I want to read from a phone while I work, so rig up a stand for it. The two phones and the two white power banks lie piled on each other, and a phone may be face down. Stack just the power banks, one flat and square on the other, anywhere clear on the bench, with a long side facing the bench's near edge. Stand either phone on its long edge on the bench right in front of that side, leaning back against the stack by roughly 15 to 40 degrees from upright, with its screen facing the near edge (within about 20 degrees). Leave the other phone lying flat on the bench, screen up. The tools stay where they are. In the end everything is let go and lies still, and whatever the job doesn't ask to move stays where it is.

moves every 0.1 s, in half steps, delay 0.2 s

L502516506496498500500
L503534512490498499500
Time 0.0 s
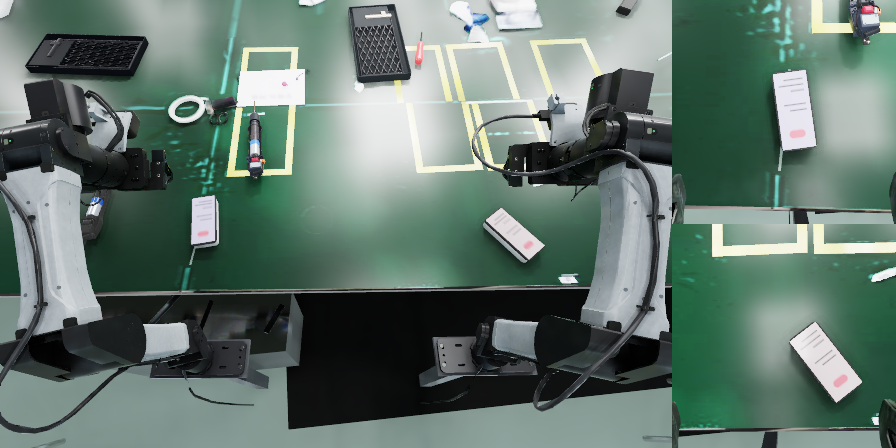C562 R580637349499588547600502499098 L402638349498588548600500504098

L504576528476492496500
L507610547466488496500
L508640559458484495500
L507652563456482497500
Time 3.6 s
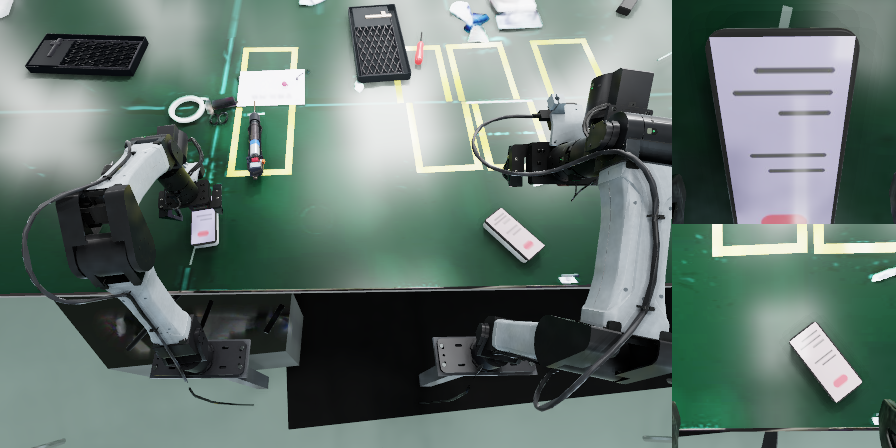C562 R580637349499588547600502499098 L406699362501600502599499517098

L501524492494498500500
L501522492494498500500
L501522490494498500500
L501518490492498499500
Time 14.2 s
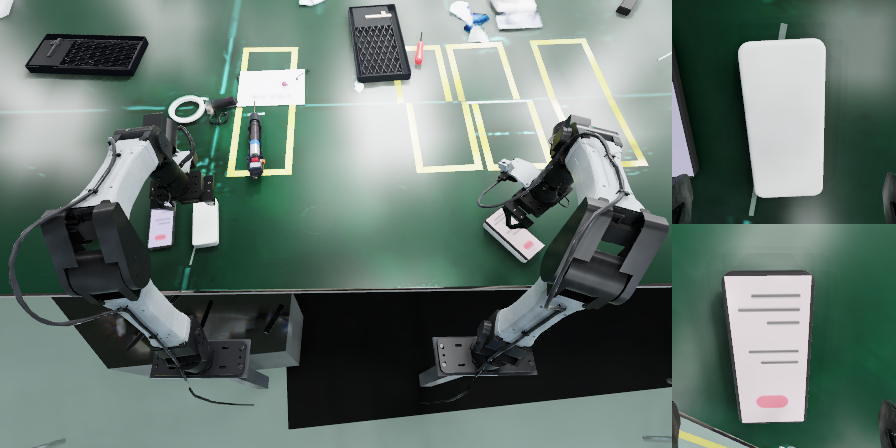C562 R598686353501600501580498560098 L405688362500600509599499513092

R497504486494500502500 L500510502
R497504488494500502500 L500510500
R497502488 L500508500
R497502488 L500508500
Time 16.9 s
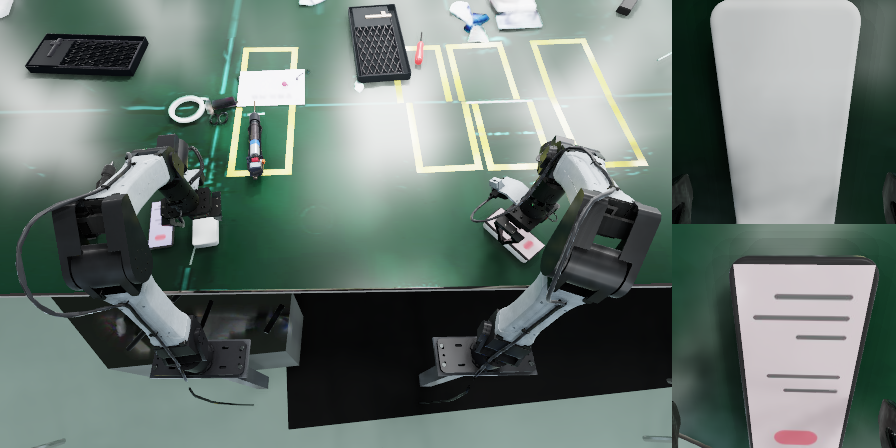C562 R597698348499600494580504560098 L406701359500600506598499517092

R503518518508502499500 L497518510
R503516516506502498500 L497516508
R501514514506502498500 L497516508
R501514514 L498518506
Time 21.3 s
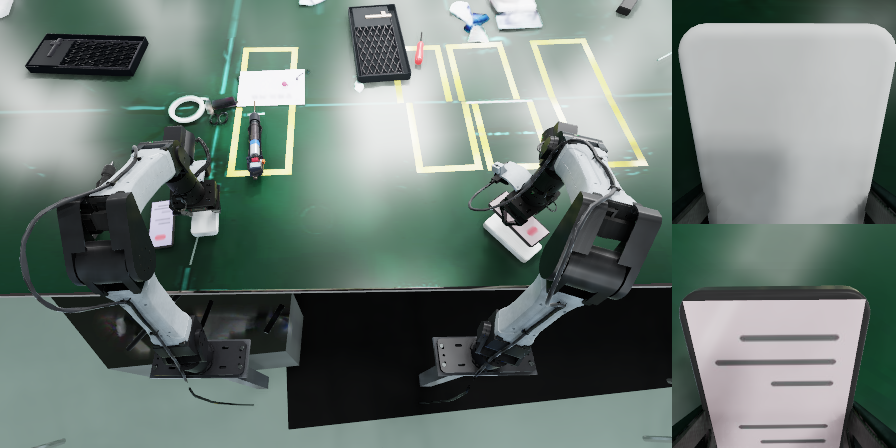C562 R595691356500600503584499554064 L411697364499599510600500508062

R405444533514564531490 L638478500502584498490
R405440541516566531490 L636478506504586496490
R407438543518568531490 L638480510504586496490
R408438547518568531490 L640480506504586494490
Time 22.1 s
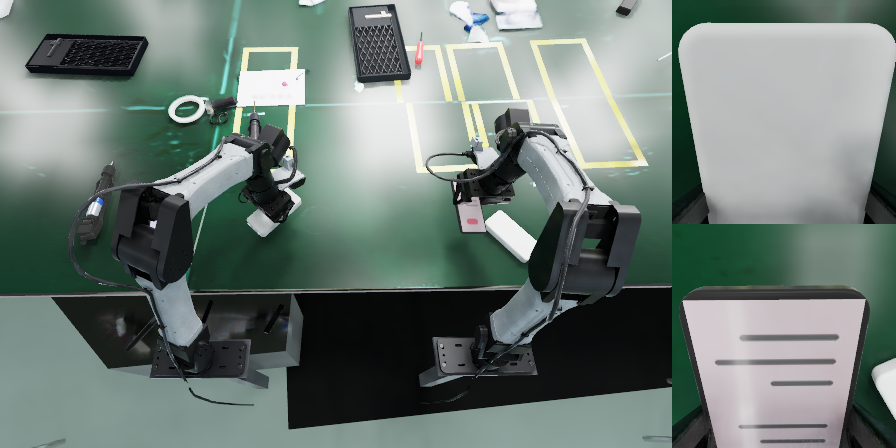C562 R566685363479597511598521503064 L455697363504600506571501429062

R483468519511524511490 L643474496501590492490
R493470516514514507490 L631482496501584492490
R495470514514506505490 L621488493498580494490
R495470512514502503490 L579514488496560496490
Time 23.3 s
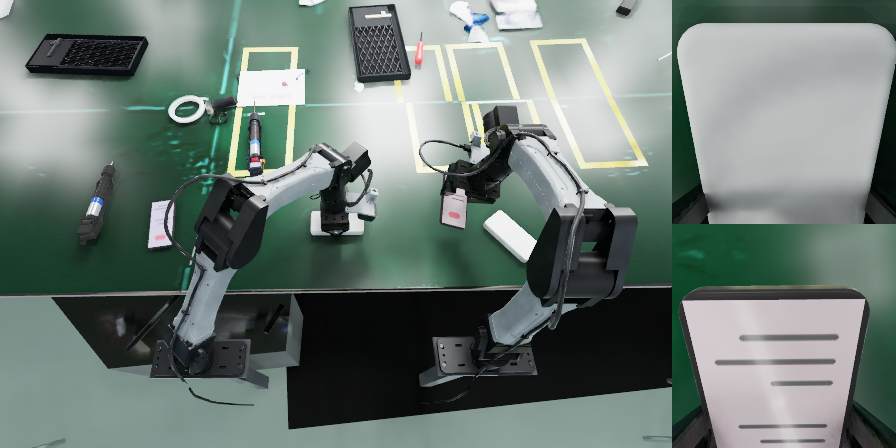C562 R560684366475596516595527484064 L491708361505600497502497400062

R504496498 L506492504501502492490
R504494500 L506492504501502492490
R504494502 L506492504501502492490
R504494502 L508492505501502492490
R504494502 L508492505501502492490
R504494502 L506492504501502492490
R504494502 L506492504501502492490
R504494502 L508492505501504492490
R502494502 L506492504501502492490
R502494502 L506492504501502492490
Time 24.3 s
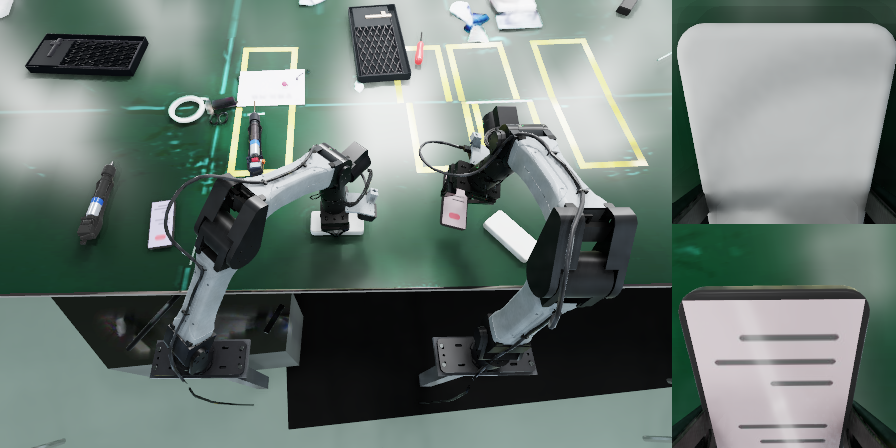C562 R560684365475596515595527484064 L491708361505600497501497400062

R502494502 L506492502500502494490
R502494502 L506492502500502494490
R502492502 L506494502500502494490
R502494502 L504498504500502494490
R502494502 L504504504500502494490
R502494502 L504512504500502494490
R502494502 L506514502500502494490
R502494502 L506516504500502494490
R500494502 L504516504500502494514
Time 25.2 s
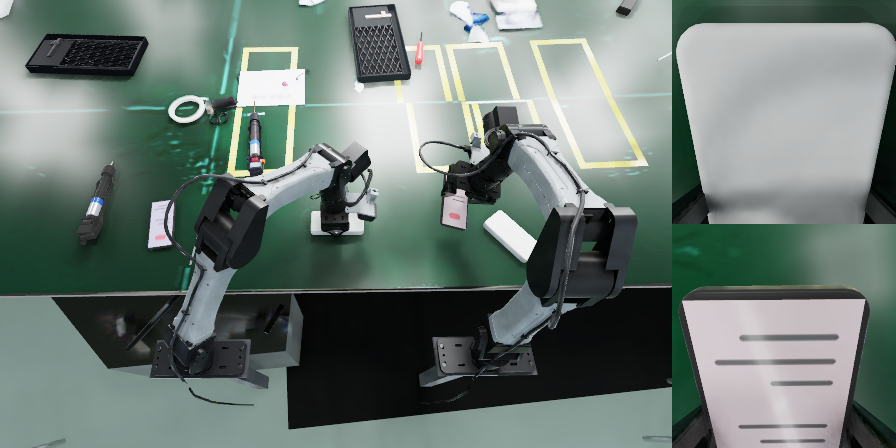C562 R561684365476596515595526484064 L491709361505600498501498400062

R500494502 L504516504500500494507
R500494502 L504514504500500494505
R502494502 L504512502
R500494502 L502512500498502494500
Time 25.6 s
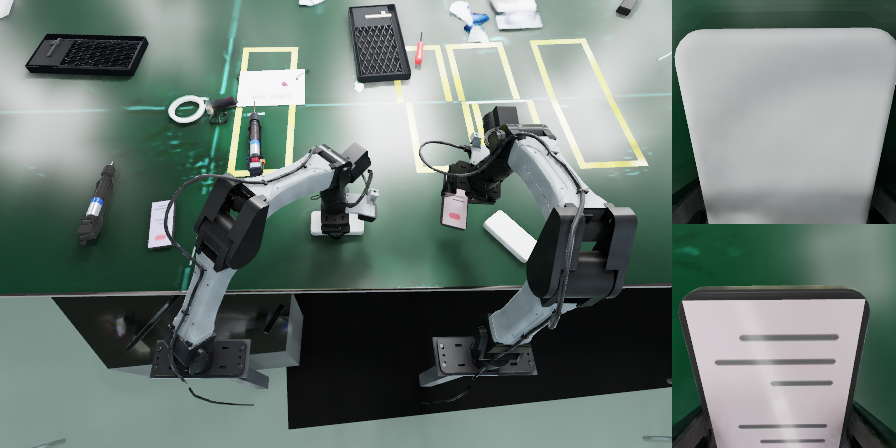C562 R561684365476596515595526484064 L491709361506600499501499400071

R500494502 L502512498498502494500
R500494502 L502512498498502494500
R502494502 L502510498498502494511
R502494502 L502508498496502496511
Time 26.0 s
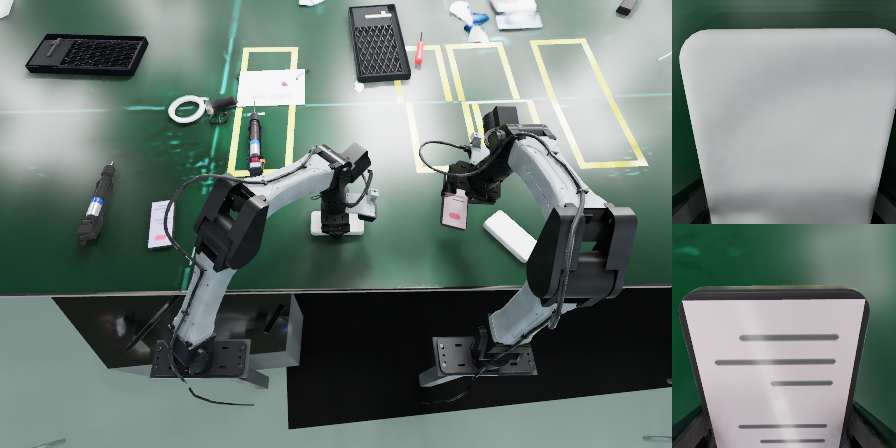C562 R561684365476596515595526484064 L491709361506600499501499400069

R500500500500500500490 L500500500500500500507
L500500500
hold
hold
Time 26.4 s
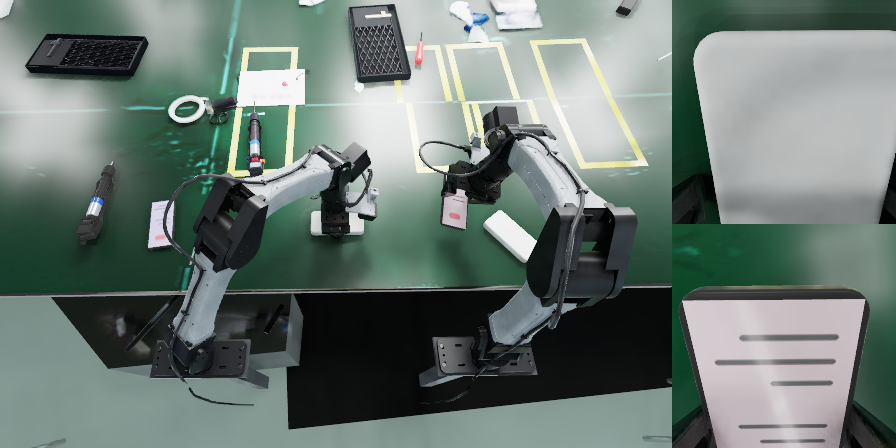C562 R561684365476596515595526484064 L491709362506600501501501400079

L498490500
L498480500
L498452500
L496428498
L498414500491490487500
L496408500482482479500
L506408502469468462492
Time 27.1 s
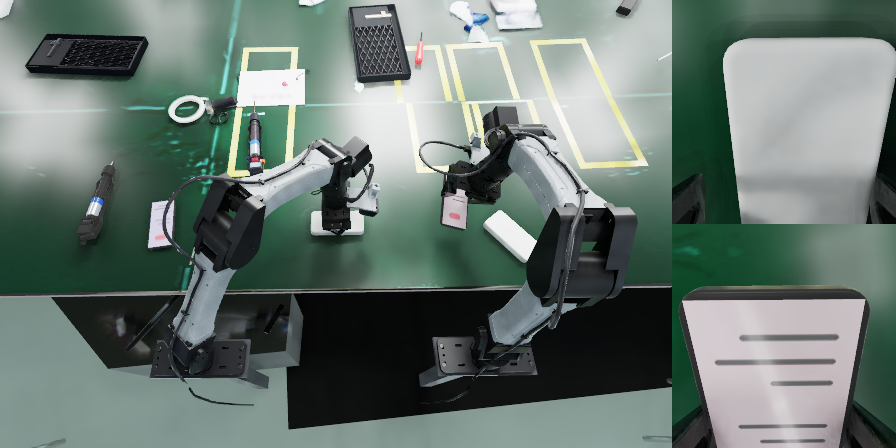C562 R561684365476596515595526484064 L493703363507600501501501400079

L509408511460456449492
L513416511450450442489
L520422503444450438494
L530426500443450434491
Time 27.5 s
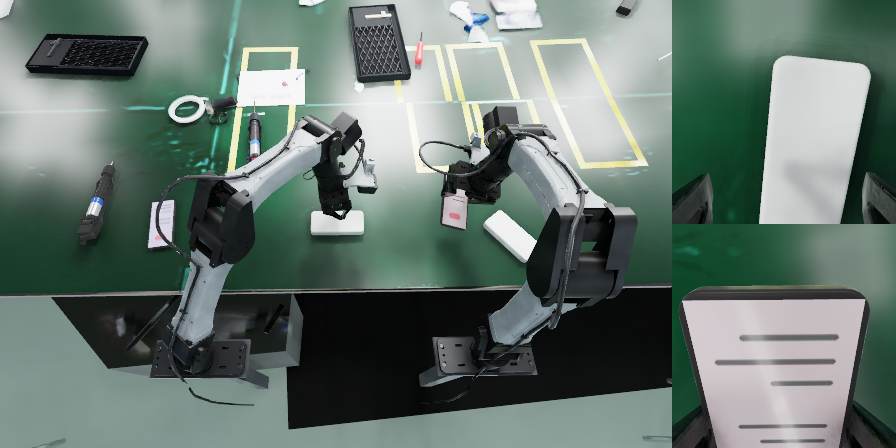C562 R561684365476596515595526484064 L493692367523597494515490402071

R498498502500502500490 L536430499441452433494
R475494510502516506490 L538426503443450432490
R455488519503530510490 L539420511445450430493
R417478532507550519490 L537412515447450428490
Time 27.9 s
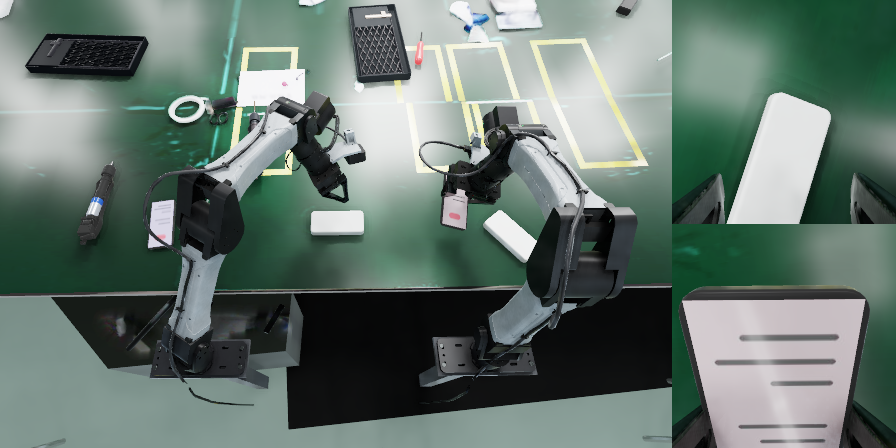C562 R561684365476596515595527483064 L495684369552584483533462414060

R392468544510568527490 L536388523453448424494
R382462553512582531490 L536366527464450423492
R381460561514590533490 L536358531470452424495
R405464559512584531490 L540386533481464436495
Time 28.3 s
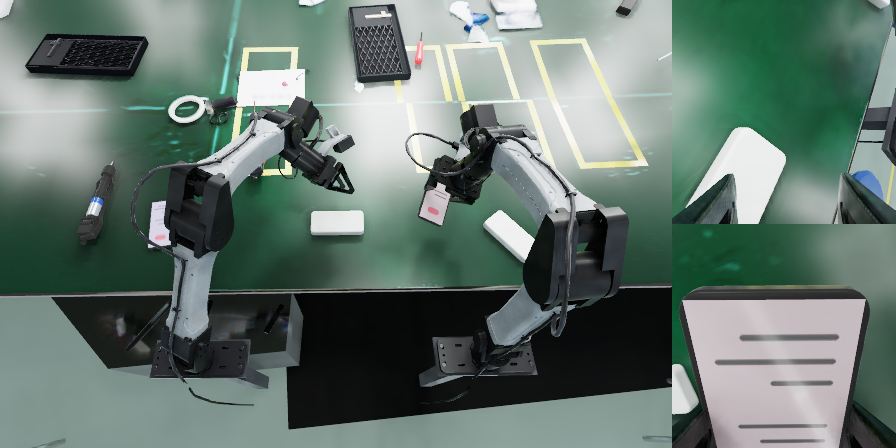C562 R548682368473594521588533466064 L498683370576562481542430442049

R428468557512574527490 L540418531490476451500
R462474547511554519490 L536446527499490466500
R483478541511536511490 L531464516504498478500
R493482536512522507490 L520466507505502482500
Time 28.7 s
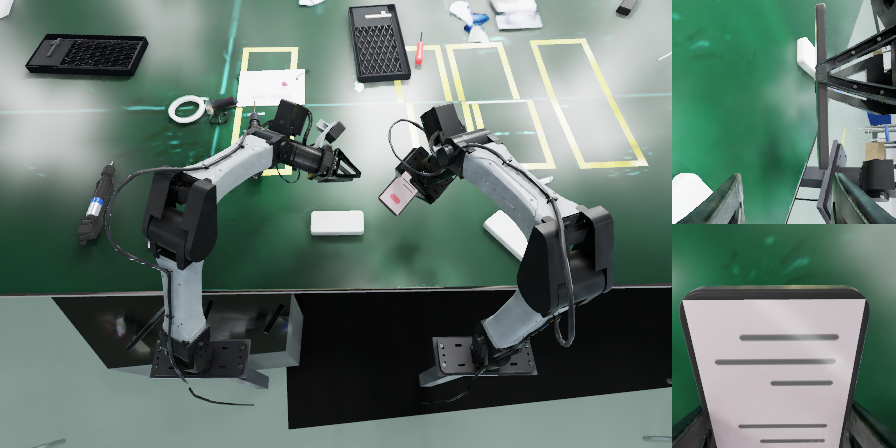C562 R533679372471590532567543440064 L503675374591542492536415461043

R494484530510512505490 L514476499505506486500
R492484527510506503490 L508480497505506488500
R492486525510504503490 L506484494503506490500
R492486525510504503490 L504486494503506492500
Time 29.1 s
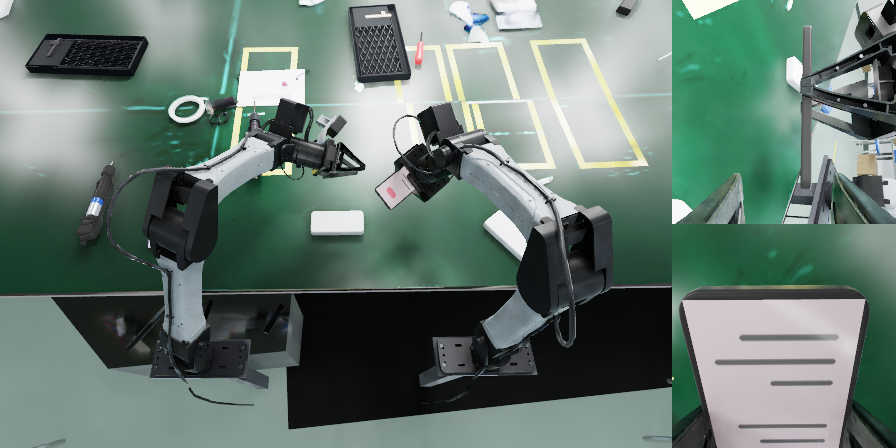C562 R532678374473589536559545433064 L505673376593537495533414462043

R492484525510502501490 L505486492503506492500
R492486525510502501490 L504486494503506492500
R492484525510502501490 L504486494503506492500
R490484525510502501490 L504486494505506492500
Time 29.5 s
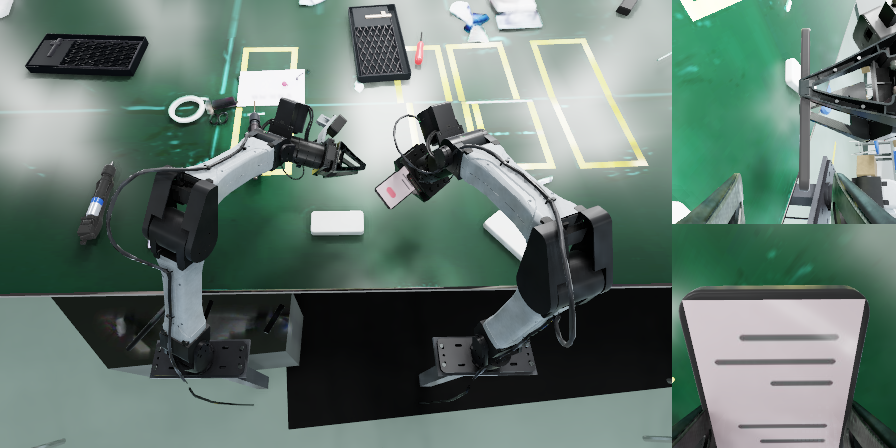C562 R533678374473589536558545432064 L505672377593537496533414462043

R490484525510502501490 L504486494505506492500
R490486523510502503490 L504488494505506492500
R490486523510502503490 L504488494505506492500
R490486523510502503490 L505486492505506492500
R490486523510502503490 L505486492505506492500
R488480531514502503490 L517492487505508490500
R483476539518502503490 L529496482507508488500
R483476539518500503490 L544500481507508488500
R485478535516500501490 L545504483505508490500
R488482531512500501490 L543502491507506490500
R490486527510500501490 L530502498507504492500
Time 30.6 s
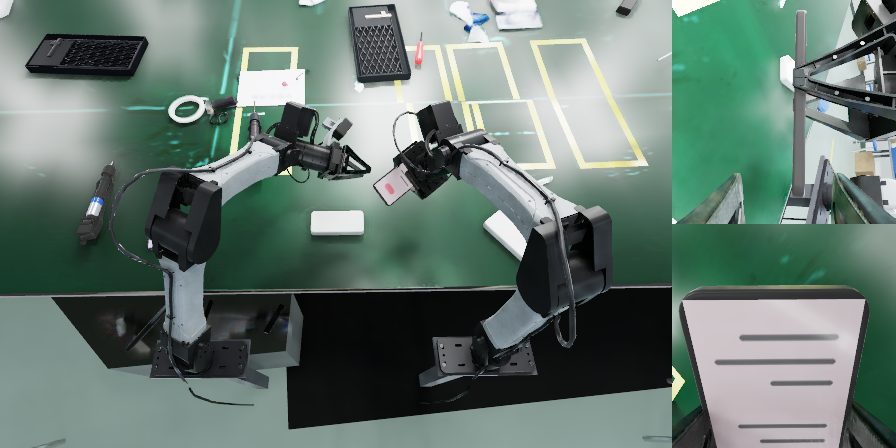C562 R532677376473588539558548433064 L510673374593535494530413461043

R492490521508500501490 L524500504506502494500
R493496518 L520498503506500494500
R495498516 L518496505506500494500
R497500510502500500490 L516492505506500494500
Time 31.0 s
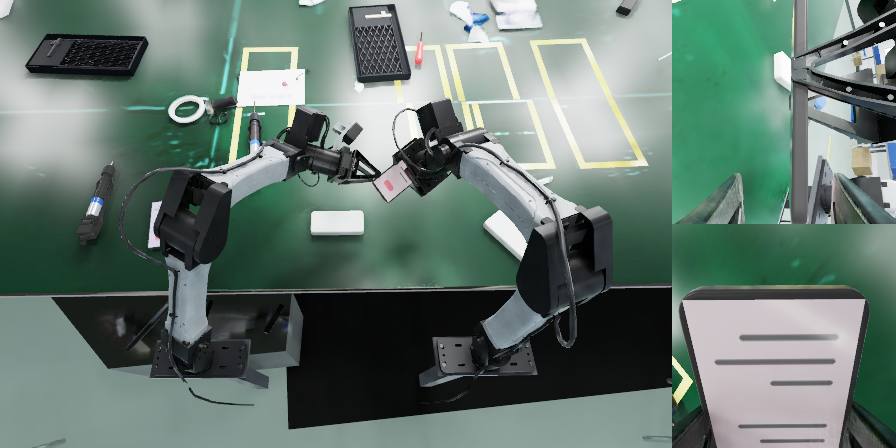C562 R531675377472587541557549434064 L514675373594534492529413460043

R500504506500500500490 L512492505506502494500
R502506500498500498490 L508492505506502494500
R502506500 L508490507508502495500
R502506500 L506488506508502495500
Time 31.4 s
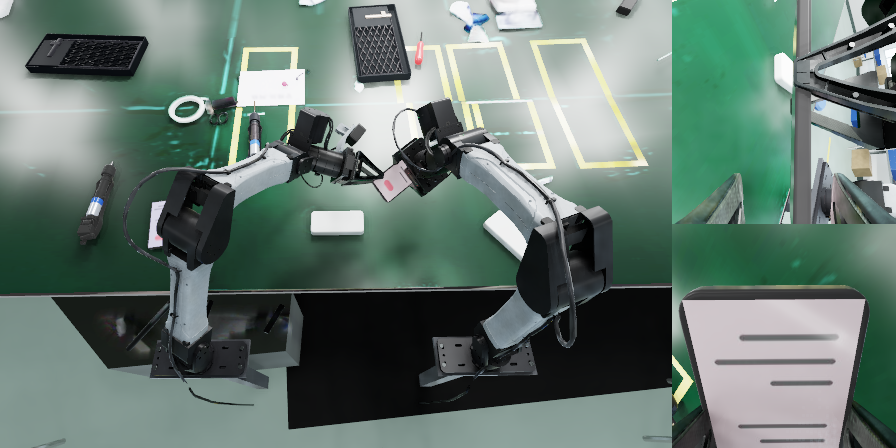C562 R531675377472587541557549434064 L516676373594534492529413461043

R500506502 L506486506508502495500
R500506502 L506486504508502495500
R500506502 L506486504508502495500
R500506502 L506486504508502495500
R500506502 L506486504508502495500
R502506502 L506486504508502495500
R500506502 L506486504506502494500
R500504502 L504488504506502494500
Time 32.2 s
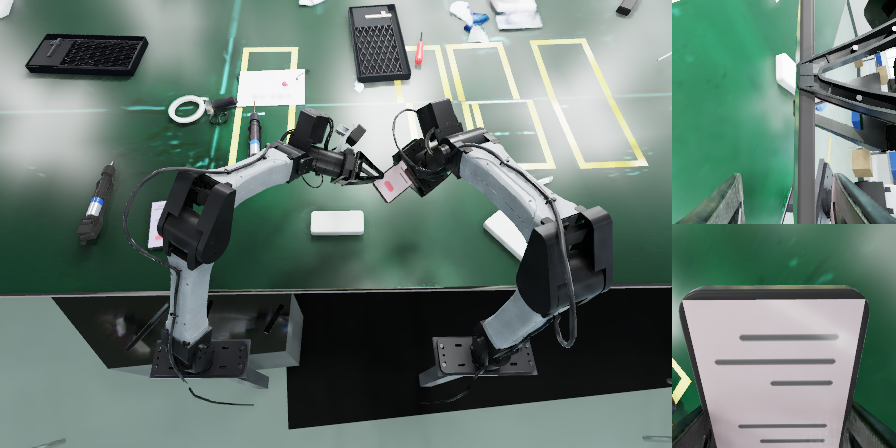C562 R531676377472587540557549434064 L516676373594534492529413461043

R500506502 L504492502504502496500
R500504502 L502494500
R502504502 L502494500
R500504502 L502494500
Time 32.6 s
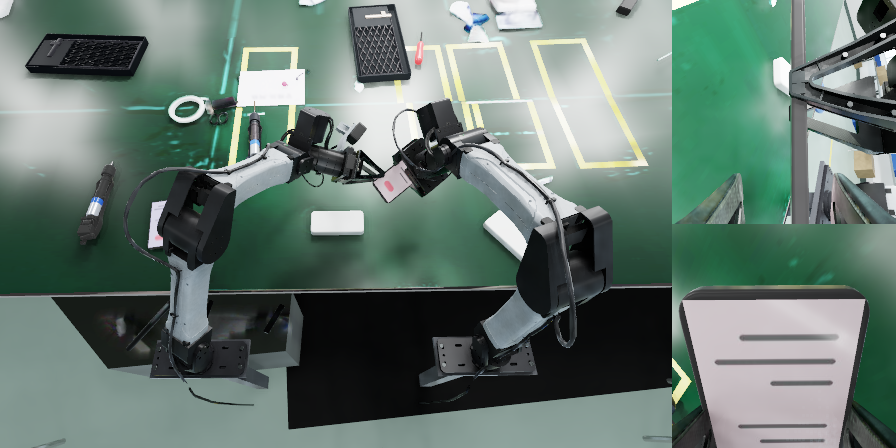C562 R531676377472587540557549434064 L517675373594533493528413459043

R500506502 L502494500
R500504502 L502496500
R500504502 L502494500
R500504502 L502496500
R502504502 L502496500
R500504502
R500504502
R500504502
R500504502 L504498498
R500504502 L506498496
R500504502 L512500495
R500504502 L516500495
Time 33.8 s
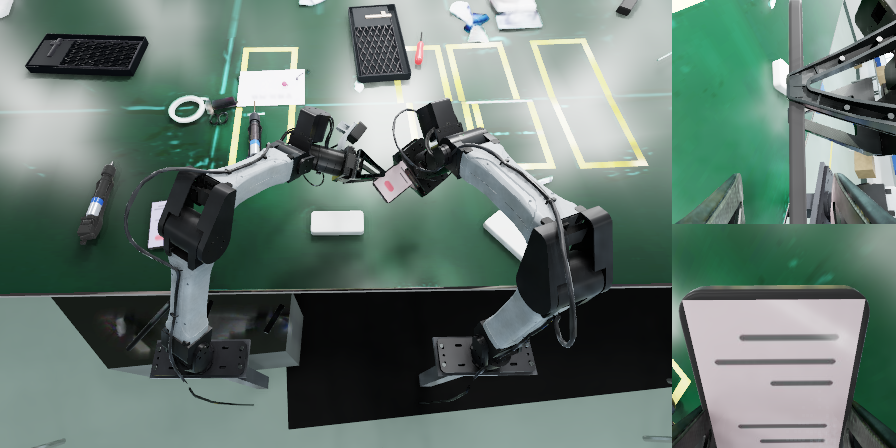C562 R531676377473587540557549434064 L517675374594533493527413458043

R500504502 L514500497
L512500499
L508500501
L506500504
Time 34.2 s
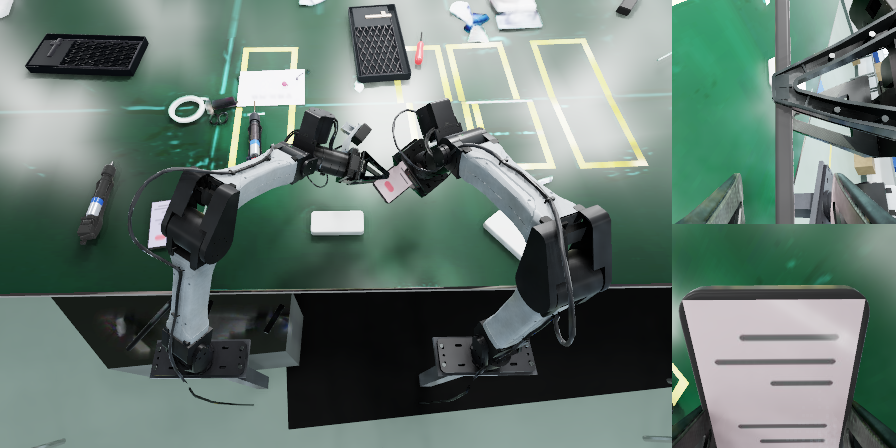C562 R532676377473588540558548434064 L519675372594533492526414457043

L504500504
L502500504
L500502504
L500502504
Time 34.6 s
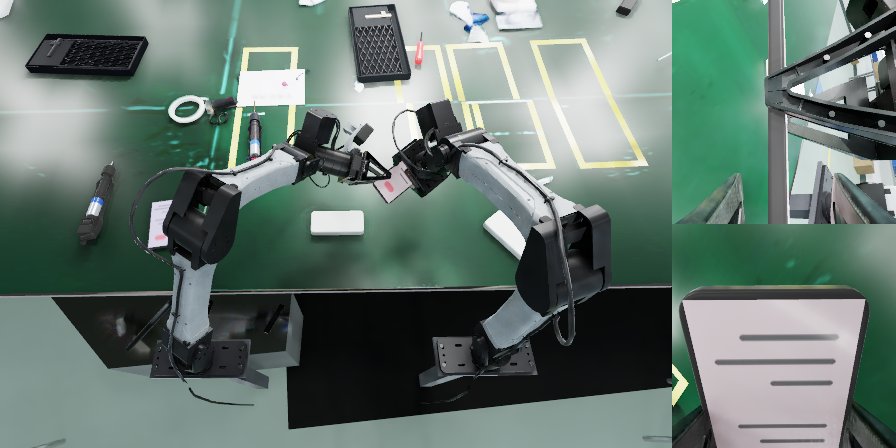C562 R532676377473588540558548434064 L520675372594532491526413457043

L500502504
L500502504
L500502504
L500502504
L500502504
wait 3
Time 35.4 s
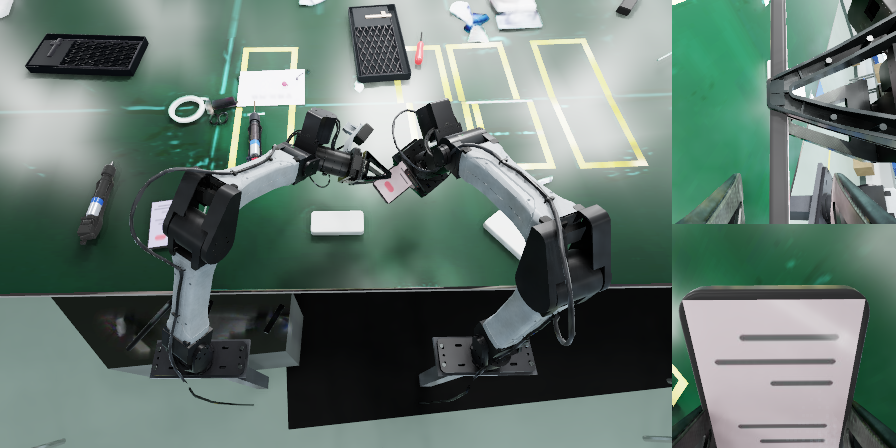C562 R532676377473588540558548434064 L520675373594532492526413458043

hold
L500500500502500500460
L500500500502500500460
L500500500500500500479
L500498498500500500494
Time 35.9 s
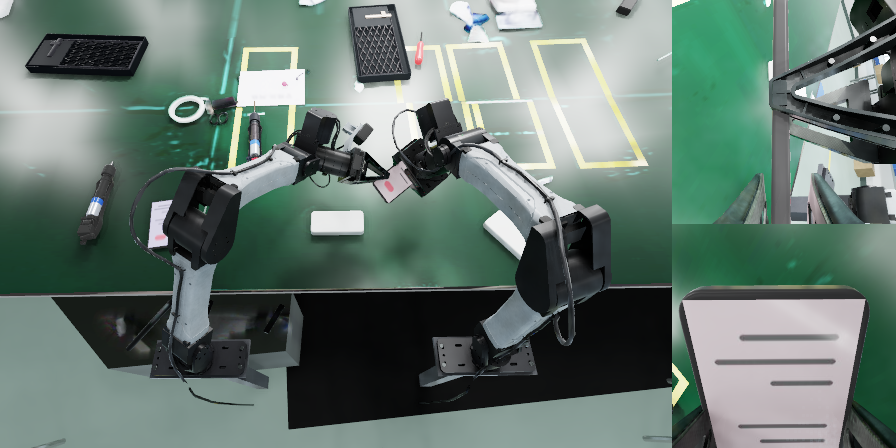C562 R531676377473587540558548434064 L520675373594533493527413458015

L500498498500500500493
L500498498500500500494
R500500500500500500505
hold
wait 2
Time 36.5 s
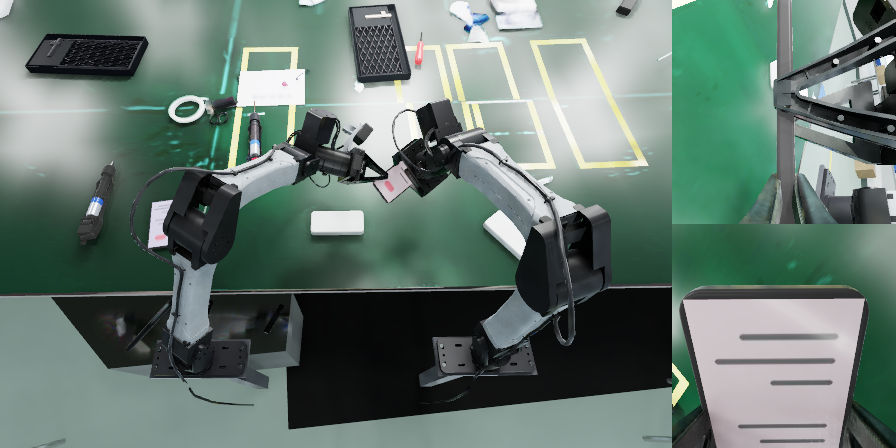C562 R532676377473587540558548434064 L520675373594533493527413458008

hold
R500500500500500500514
R500500500500500502514
R500500498498500500510
R500502494 L498496498
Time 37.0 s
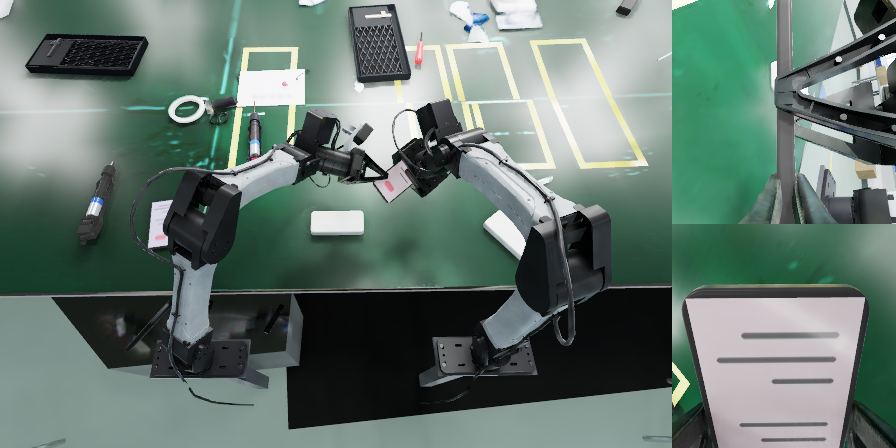C562 R531676378473587541558549434072 L520676373594533494528414458008

R503504492 L496496498
R503504492 L498494498
R505496488496500500510 L498496498
R507488484496500500510 L498494498
R516466473496498500506 L496490498502504496493
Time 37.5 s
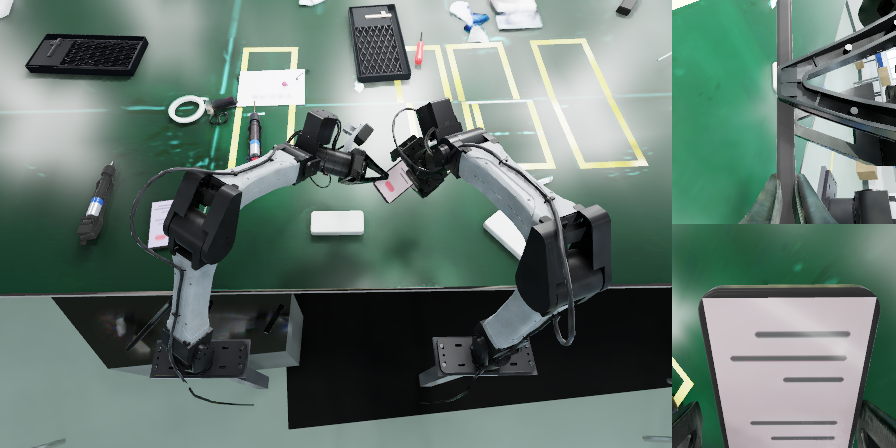C562 R531676378473587542558549435079 L520676373594534494528414458008

R525444460 L492484497504504496493
R552442450496482494500 L466468494510506497493
R572454443495470488500 L438452491516508497493
R603494439492450477500 L392454492524508506493
